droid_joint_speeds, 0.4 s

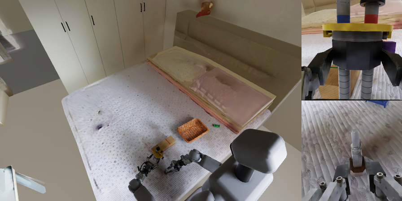R joints 111 -90 -166 92 -35 -17 -55, 369 103 41, 26 71 -65, 94 -34 0, 24. L joints 42 -60 -5 -51 -40 -38 75, 494 129 166, 30 -95 2, -94 -30 -14, 64. Camera 41 520 1495, 56 -40 -73, -58 -81 0

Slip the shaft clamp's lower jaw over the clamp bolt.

[-0.14, 0.16, 0.11, 0.32, 0.08, -0.07, -0.17, 0.67, 0.00, 0.00, 0.00, 0.00, 0.00, 0.00, 0.00, 0.50]
